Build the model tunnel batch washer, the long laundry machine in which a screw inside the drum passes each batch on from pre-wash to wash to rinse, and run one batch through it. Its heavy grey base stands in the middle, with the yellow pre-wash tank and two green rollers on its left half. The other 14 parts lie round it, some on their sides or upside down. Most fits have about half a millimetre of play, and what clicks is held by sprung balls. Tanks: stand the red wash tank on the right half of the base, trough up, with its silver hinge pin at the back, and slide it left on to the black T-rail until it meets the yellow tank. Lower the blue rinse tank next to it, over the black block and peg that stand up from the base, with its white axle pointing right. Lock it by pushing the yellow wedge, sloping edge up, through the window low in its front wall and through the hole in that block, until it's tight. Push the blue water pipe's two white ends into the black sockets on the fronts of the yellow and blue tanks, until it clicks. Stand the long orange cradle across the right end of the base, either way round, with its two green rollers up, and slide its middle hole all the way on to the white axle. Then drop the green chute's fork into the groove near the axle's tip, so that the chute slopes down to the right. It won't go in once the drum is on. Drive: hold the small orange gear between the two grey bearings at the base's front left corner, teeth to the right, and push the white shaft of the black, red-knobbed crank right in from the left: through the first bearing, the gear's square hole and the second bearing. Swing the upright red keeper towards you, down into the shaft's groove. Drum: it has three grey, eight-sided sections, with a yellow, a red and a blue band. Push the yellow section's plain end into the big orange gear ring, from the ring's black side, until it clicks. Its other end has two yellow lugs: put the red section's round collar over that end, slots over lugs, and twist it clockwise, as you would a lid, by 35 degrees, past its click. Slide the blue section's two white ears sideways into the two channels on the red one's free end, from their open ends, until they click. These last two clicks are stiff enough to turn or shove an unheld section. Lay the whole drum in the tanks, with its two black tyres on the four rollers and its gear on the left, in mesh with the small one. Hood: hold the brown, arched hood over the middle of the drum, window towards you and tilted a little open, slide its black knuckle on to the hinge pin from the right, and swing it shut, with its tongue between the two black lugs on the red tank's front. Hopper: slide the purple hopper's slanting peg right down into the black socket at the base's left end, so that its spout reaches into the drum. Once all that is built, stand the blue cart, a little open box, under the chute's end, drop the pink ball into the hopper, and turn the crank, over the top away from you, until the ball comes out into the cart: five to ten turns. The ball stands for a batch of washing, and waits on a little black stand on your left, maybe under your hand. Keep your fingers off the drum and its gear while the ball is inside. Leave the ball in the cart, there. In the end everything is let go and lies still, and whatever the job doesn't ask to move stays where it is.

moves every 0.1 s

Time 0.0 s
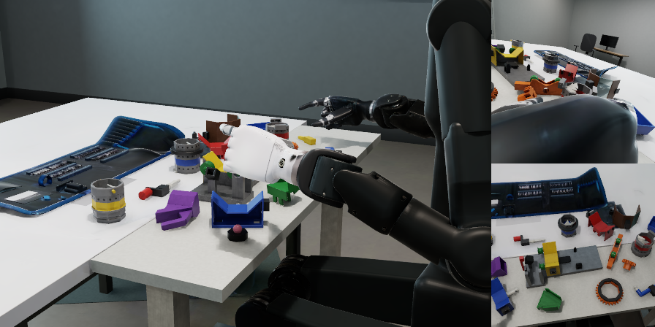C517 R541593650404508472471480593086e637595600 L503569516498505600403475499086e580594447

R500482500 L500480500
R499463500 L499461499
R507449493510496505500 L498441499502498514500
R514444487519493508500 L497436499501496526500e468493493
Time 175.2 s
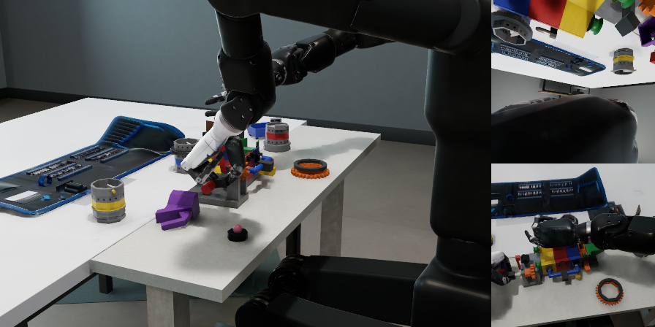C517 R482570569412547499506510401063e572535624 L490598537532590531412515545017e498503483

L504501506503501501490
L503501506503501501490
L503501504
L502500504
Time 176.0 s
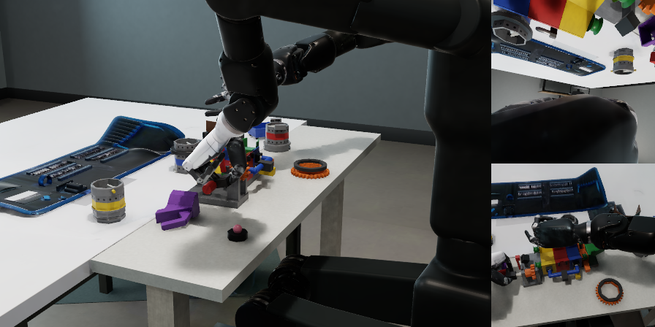C517 R482570569412547499506510401063e572535624 L490599538530590533412513545017e498504484

L503499509
L503498511501500501490
L504498511
L504498511
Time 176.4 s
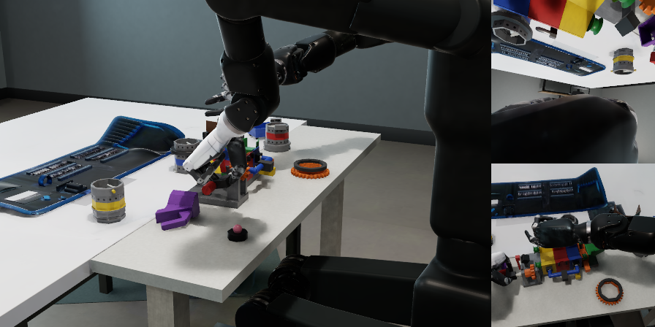C517 R482570569412547499506510401063e572535624 L490599538529590532411514543017e498505485

L504498510502502500490
L504497511502502500490
L504497511502502500490
L504497510502502500490
L504498510502502500490
L504498510502502500490
L504498510502502500490
L504497510502502500490
L503497510502502500490
L503497510502502500490
L504498510502502499490
L501499500502502502490
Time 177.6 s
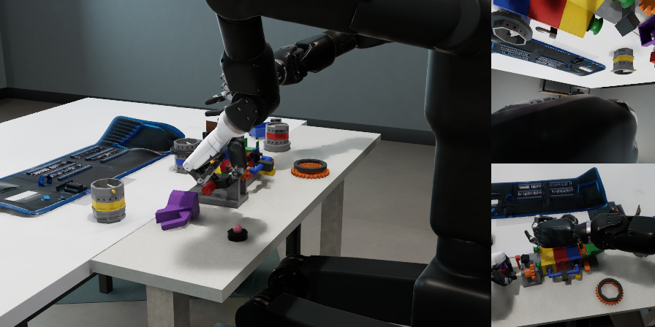C517 R482570569412547499506510401063e572535624 L490599538528591531411513543017e498505485

L498499490501502505490
L497499491501501504490
L500500497
L502500502
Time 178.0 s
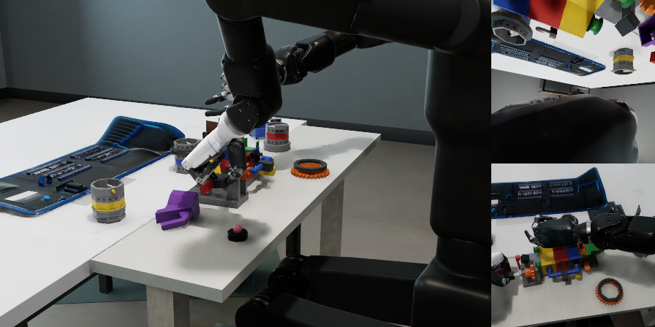C517 R482570569412547499506510401063e572535624 L489598537525591532411509545017e498505484

L500499503500502500490
L498499502499503501490
L499499502502503499490
L500501502504503498490
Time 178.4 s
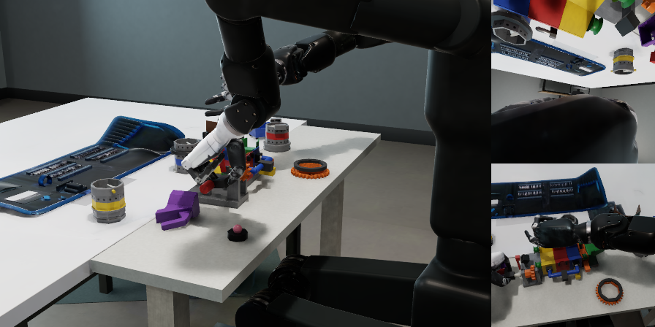C517 R482570569412547499506510401063e572535624 L490599537526591531412509548017e498505484

L502502501506499500490
L503501501508495502490
L504499502504493504490
L505498503499493504490
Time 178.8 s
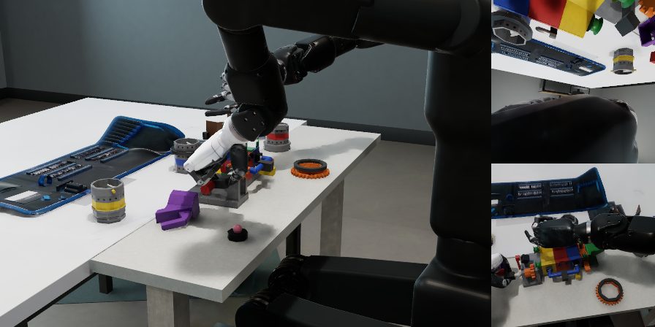C517 R482570569412547499506510401063e572535624 L490599537521590538409503542017e497508482

L504498502494498503490
L504497504492502502490
L500496506493506500490
L498496508496509498490e503484514
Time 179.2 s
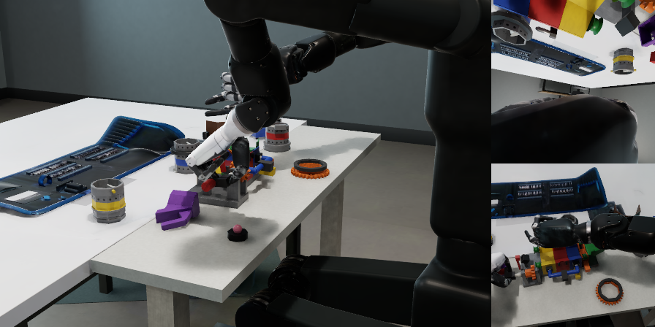C517 R482570569412547499506510401064e572535624 L490598538520593530410506543017e498505486

L497499503500508495490e502490503
L498501501503506492490
L499502501505501491490
L500501503506497492490
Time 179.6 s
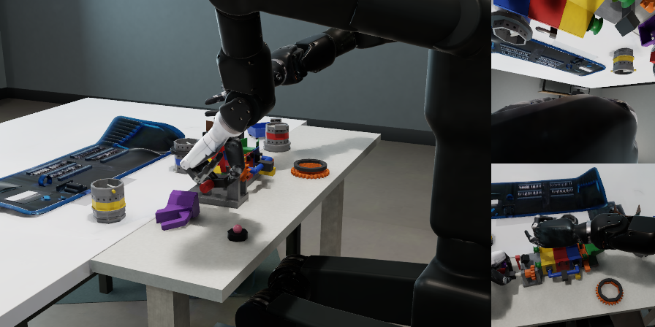C517 R482570569412547499506510401064e572535624 L490599538531590531414513549017e498503485

L503499504504495495490e499507489
L504498505501494498490e499504496
L504497504498497502490
L502497503497500505490
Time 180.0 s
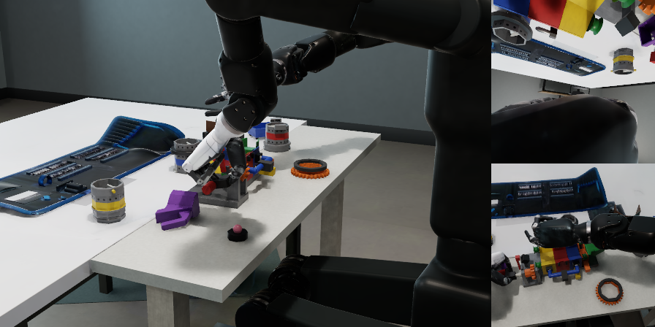C517 R482570569412547499506510401064e572535624 L490599538530590532411515543017e498505484

L502499503499502505490
L502501503501503505490
L502501502501503503490
L501501502
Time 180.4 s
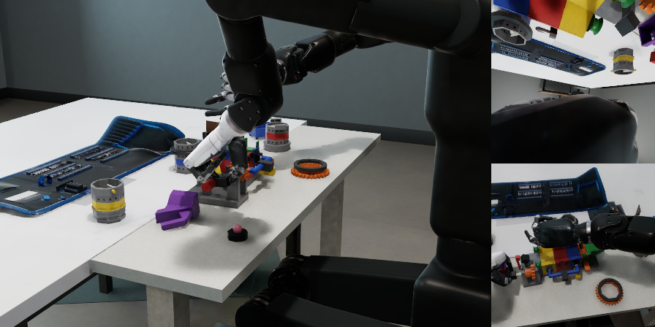C517 R482570569412547499506510401064e572535624 L490598538526591532411510545017e498505485

L501500502
L502500502
L502500502
L501500502
L501501502
L501501502
L502501501
L502500501
L501501501
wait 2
L500500499501500500490
L498500497502499499490
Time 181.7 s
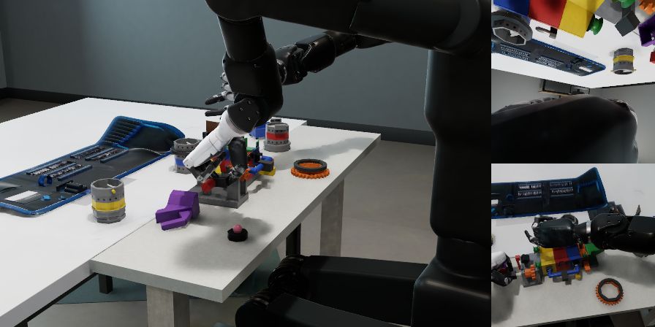C517 R482570569412547499506510401064e572535624 L490599538526591532411509546017e498505485

L498500499
L499499501
L499498502500501500490
L498498502499503501490
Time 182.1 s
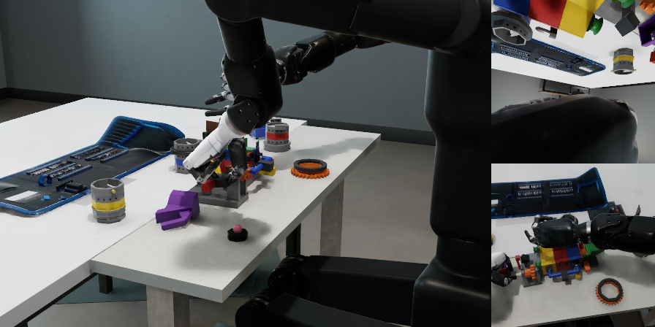C517 R482570569412547499506510401064e572535624 L490599538526591532412509546017e498505484

L499499501502503500490
L500501501504502498490
L501501502506498499490
L503501502507494501490
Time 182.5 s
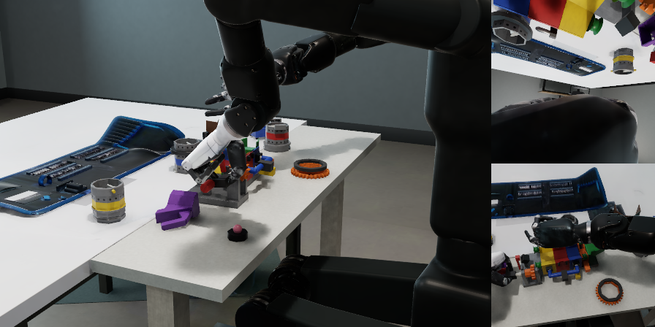C517 R482570569412547499506510401064e572535624 L490599538526590536412507547017e498506483

L505499503503493502490
L505497504499493503490
L503496505495498503490
L503497504492502502490
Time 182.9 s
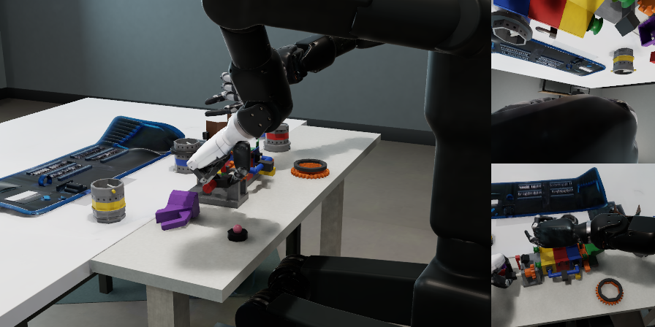C517 R482570569412547499506510401064e572535624 L490599538519591536408504540017e497508485

L501497505493505499490
L498496507496508498490e503484515
L497498506501508496490e502490503
L498500504504507494490
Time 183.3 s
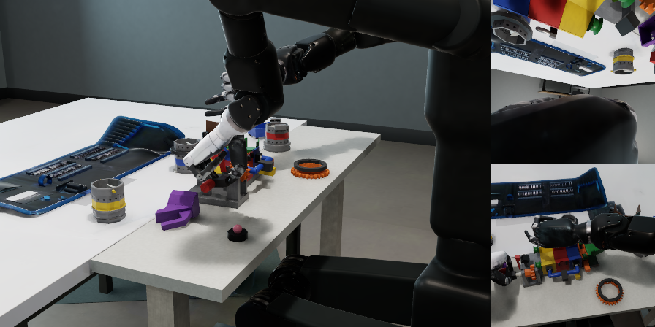C517 R482570569412547499506510401064e572535624 L490599538526593528413510548017e498503488

L500499505508502492490
L501500506509498492490
L504500506506494495490
L505499507503492498490
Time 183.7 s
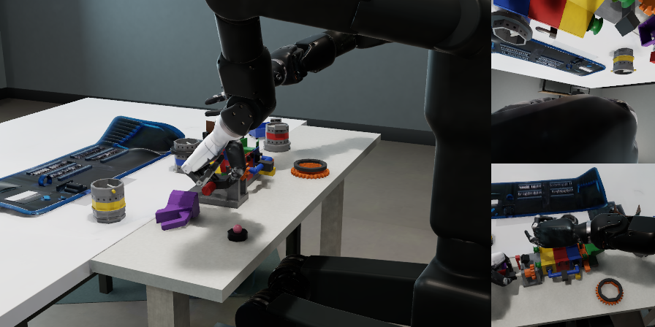C517 R482570569412547499506510401064e572535624 L490599538531588535412514545017e498505484

L505497508499495501490e500502506
L504495508496499504490e501497512
L502495508498502505490
L502496508500505505490
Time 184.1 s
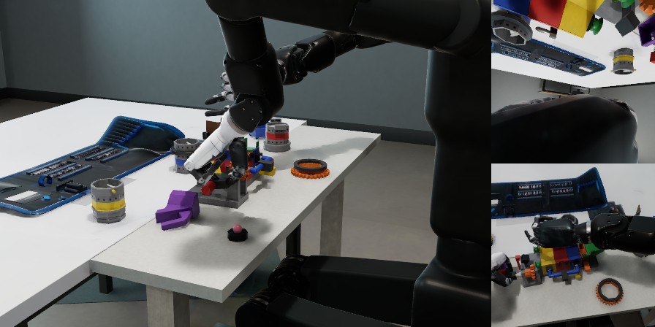C517 R482570569412547499506510401064e572535624 L490599538525592531410511541017e498505487

L503498507503505504490
L503499506505503503490
L503498507505502501490
L503497507504501500490
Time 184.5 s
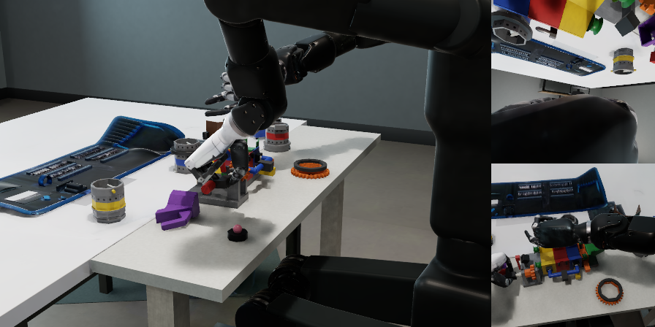C517 R482570569412547499506510401064e572535624 L490599538522592532411506544017e498506486

L502497507503501500490
L502497508
L502497508
L502497508
L503497507
L503497508
L502497508
L502496508
L502496507
L502497507
L502497508
L500496502501499498490
L497495496500498496490
L498495499500499497490
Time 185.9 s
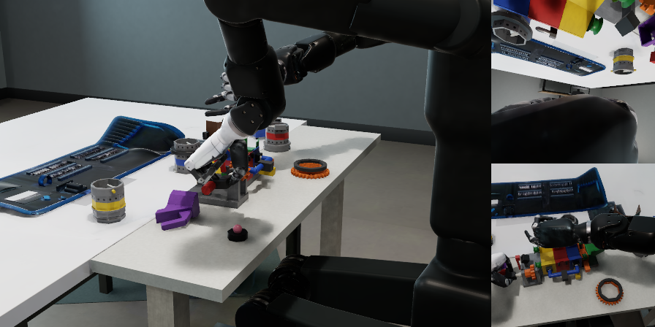C517 R482570569412547499506510401064e572535624 L490599538524591532411508544017e498506486

L498495501
L499497502500501500490
L498497501499502501490
L498498500501503499490
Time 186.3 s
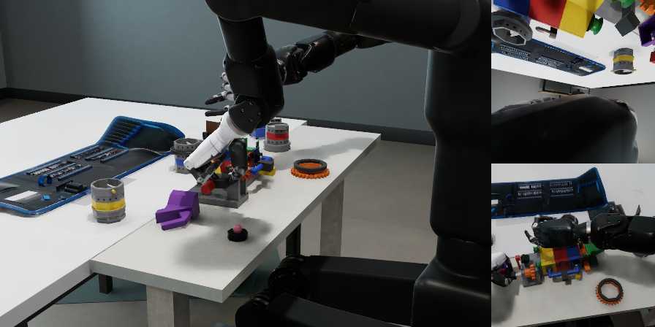C517 R482570569412547499506510401064e572535624 L490599538525592531411509546017e498505486

L498500500504503498490
L501500500507498500490
L503498502508494503490
L504497503504493504490
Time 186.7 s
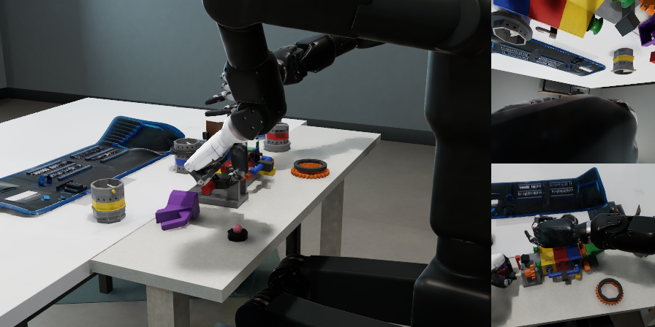C517 R482570569412547499506510401064e572535624 L490599538522590537410504544017e497507484

L505497503501494504490
L504496504497497504490
L502493505495499504490
L501494504495503501490
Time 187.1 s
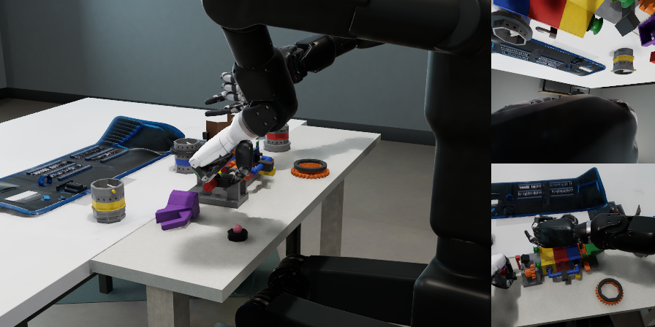C517 R482570569412547499506510401064e572535624 L491599538516593534408501540017e497507487

L499495504495506499490
L497496503498506497490e503485507
L497497504501506495490e502488500
L498498504503504493490
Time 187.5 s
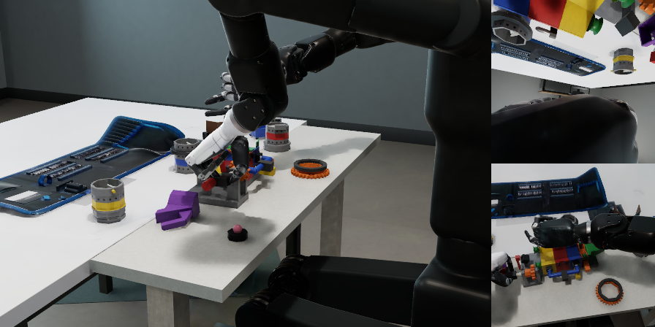C517 R482570569412547499506510401064e572535624 L490599539523593529412508546017e498504489

L499499505506501491490
L501499505505497491490
L502497505505494492490
L504495507501494495490
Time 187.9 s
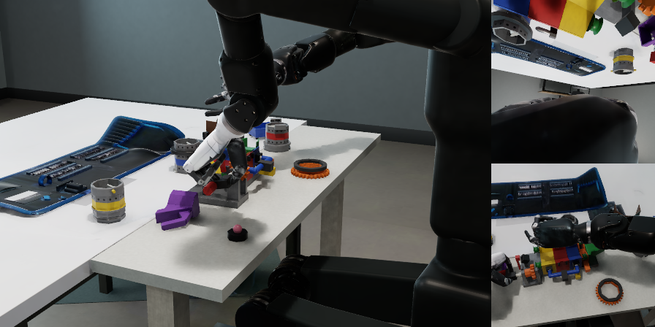C517 R482570569412547499506510401064e572535624 L491599538531589533411516542017e498504486

L504493507499495498490
L503494506496499501490e502493509
L503495504496502502490
L502496504499504502490
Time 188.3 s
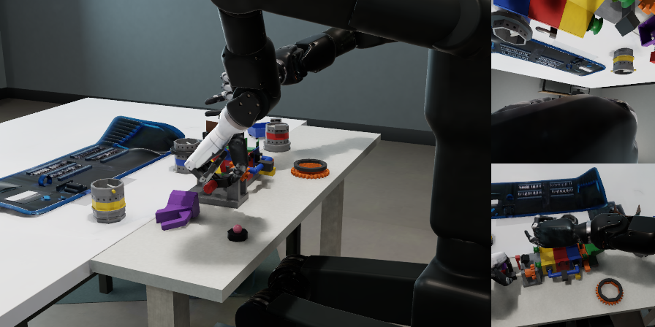C517 R482570569412547499506510401064e572535624 L491599538530591529410517539017e498503488

L501497504502504503490
L501498504505502504490
L502498504506501504490
L502497504505501502490
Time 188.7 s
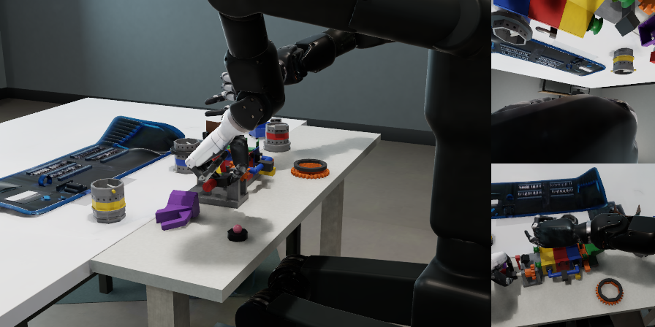C517 R482570569412547499506510401064e572535624 L491599539525592531410510543017e498504488

L502497504503500500490
L502496505
L501496505
L501496505
L502497504
L502498504
L502498503
L502498503
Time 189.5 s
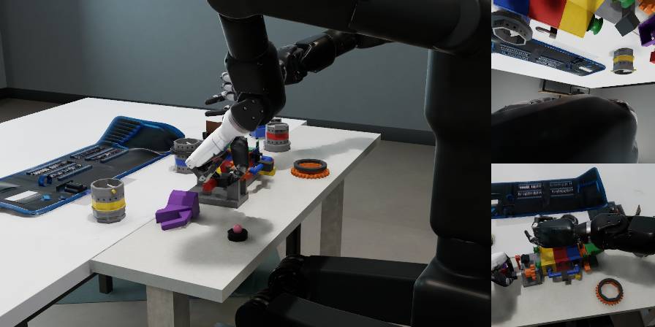C517 R482570569412547499506510401064e572535624 L491599539525591532410510542017e498504487

L501498503
L501498503
L501498503
L501499503
L501499503
L501499502
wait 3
L501500502
L501500504
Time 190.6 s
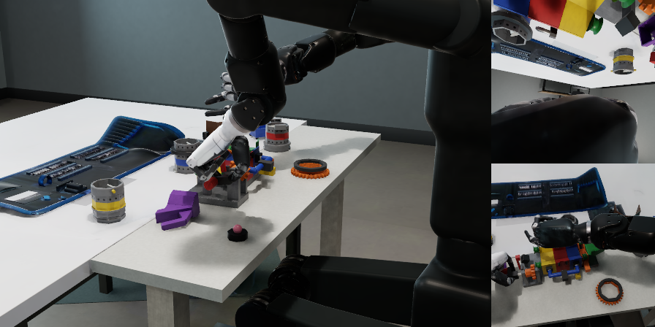C517 R482570569412547499506510401064e572535624 L491598540526591533410510543017e498504488

L502500506
L502500506
L501500505
L501500504
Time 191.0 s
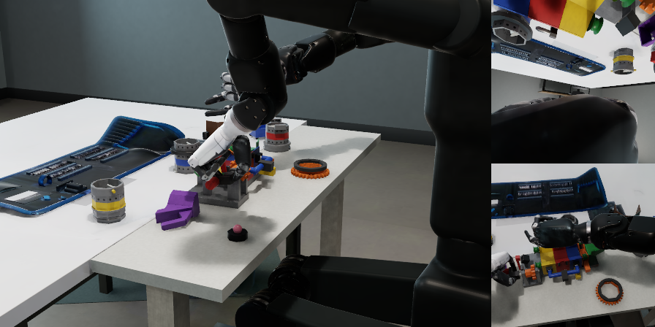C517 R482570569412547499506510401064e572535624 L492598541526591533410510542017e498504489

L501499504
L501499504
L501500504
L501499504
L501499504
L500499504
L501499504
L501499504
L500499504
L500499504
L501499504
L501499504501501501532
L500499504501501501532
L500500503500501501520
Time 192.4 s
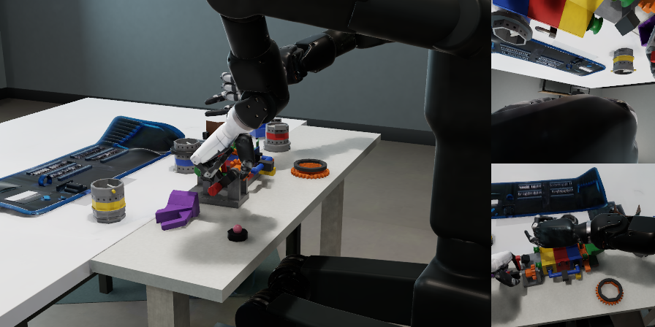C517 R482570569412547499506510401064e572535624 L493597543526590534411510544036e498504489

L496503497498499501506
L496503494
L496503494
L497503494
L498502495
L498502496
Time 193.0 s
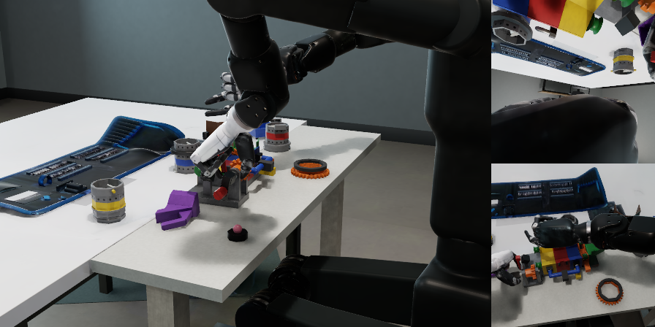C517 R482570569412547499506510401064e572535624 L493597543526590534411509544039e498504490

L498502496
L499501497
hold
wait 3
R499502503495505496500 L496488493
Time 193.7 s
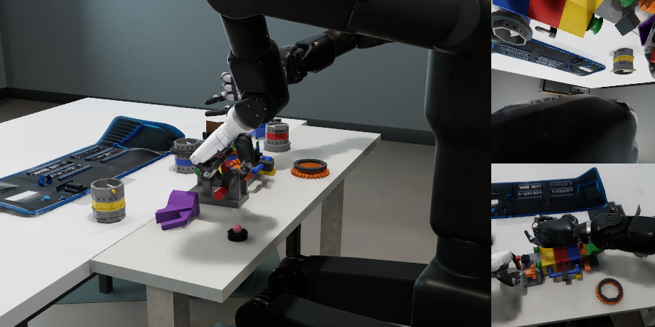C517 R482570569412548500505509400064e572535624 L493597542526591533411509544039e498503488

R498504506491509493500 L492475487
R497506509487512489500 L486461487507500498500
R496508511484514487500 L482453491514500497500
R495507512484514487500 L484462498521506495500
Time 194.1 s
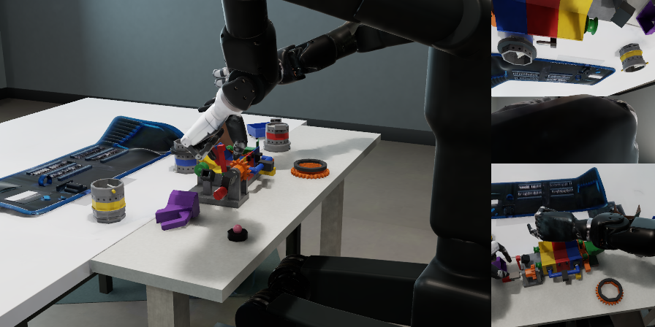C517 R480571573421561504487489401064e573538625 L489584539531585542413508549039e500497477

R496507512485513487500 L488473505525513494500
R498505506492507493500 L494495507517513496500e499528467
R499503502498502498500 L500512507508512498500e495533485
R501502499 L506521507503507498500
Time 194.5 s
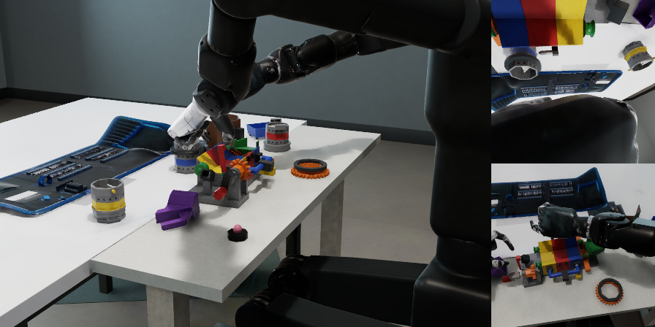C517 R479572575426567504477481404064e574539624 L487581543542574552423499564039e501503466

L507524506
L506515505
L504506503
L502501502
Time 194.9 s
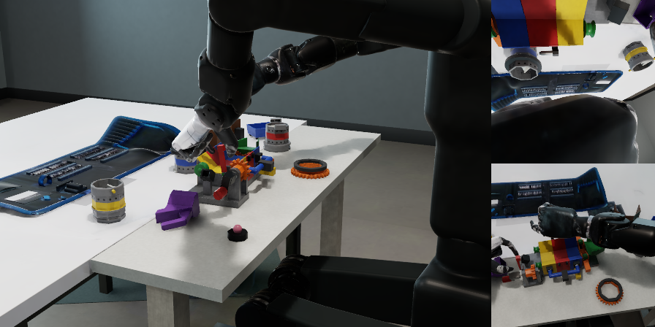C517 R479572576426567504477481405065e574540624 L488586544544574551424500565039e499507468

L501500502
L502499502
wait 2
L509496497
L519493493
L523496490
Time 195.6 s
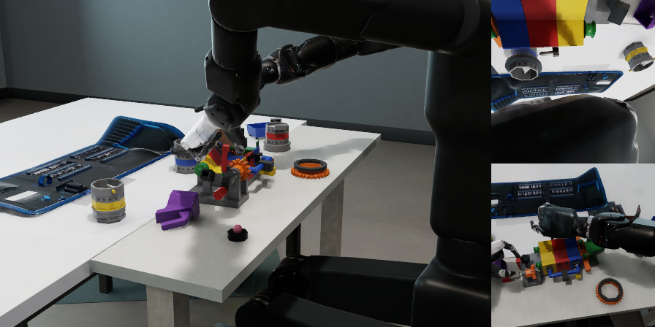C517 R479572576427568504477481405065e574540624 L493585543544573552424500565039e500507466

L522500488
L521506489e503508486
L519510490e502511488
L513509492
